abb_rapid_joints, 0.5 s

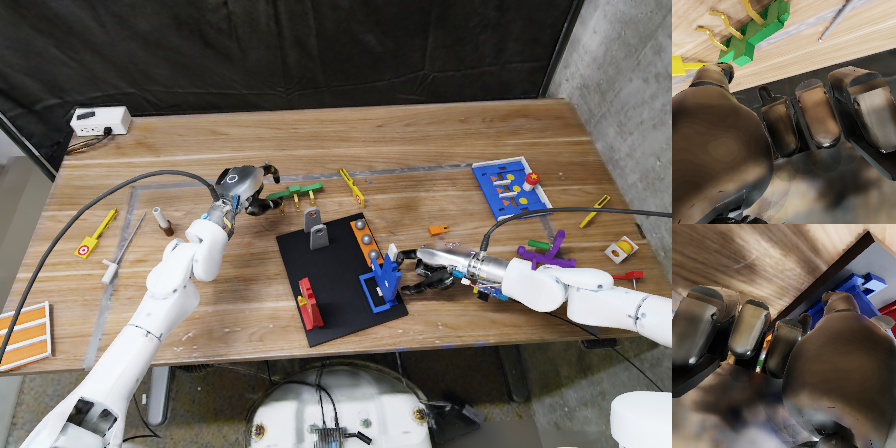R joints -25 -76 -73 -99 -1 25 -12, 428 -143 34, -16 66 -73, -97 -24 0, 23, tips -17 -149 238, -17 -180 239, 3 -143 142, 23 -147 143, 40 -148 124. L joints 43 36 31 -90 38 2 4, 658 110 96, 37 -46 -81, 93 15 34, 32, tips -44 146 232, -44 188 232, -19 151 138, 1 153 133, 18 163 120. Camera 34 36 875, 55 -5 -83, -10 -100 0
T_ROB_R: MoveAbsJ [-24.9,-76.3,-72.8,-99.4,-1.4,24.9,-11.8], vmax, fine, tool0;
T_ROB_R: g_MoveTo 22.6;
T_ROB_R: Set_thumb [-16.7,-149.3,237.7];
T_ROB_R: Set_index [-16.5,-180.5,238.9];
T_ROB_R: Set_middle [2.8,-143.3,141.7];
T_ROB_R: Set_ring [22.9,-146.8,142.9];
T_ROB_R: Set_little [39.9,-148.3,124.4];
T_ROB_L: MoveAbsJ [43.2,35.6,30.8,-90.1,37.8,2.3,4.5], vmax, fine, tool0;
T_ROB_L: g_MoveTo 32.0;
T_ROB_L: Set_thumb [-43.7,146.1,232.2];
T_ROB_L: Set_index [-44.1,187.6,232.3];
T_ROB_L: Set_middle [-19.3,150.6,138.3];
T_ROB_L: Set_ring [1.2,152.5,133.1];
T_ROB_L: Set_little [17.9,163.5,120.4];

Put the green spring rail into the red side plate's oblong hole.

T_ROB_R: MoveAbsJ [-27.6,-76.2,-68.9,-99.5,-1.8,24.6,-10.8], vmax, fine, tool0;
T_ROB_R: g_MoveTo 22.3;
T_ROB_L: MoveAbsJ [40.5,32.2,33.0,-85.5,39.9,3.5,6.2], vmax, fine, tool0;
T_ROB_L: g_MoveTo 32.8;
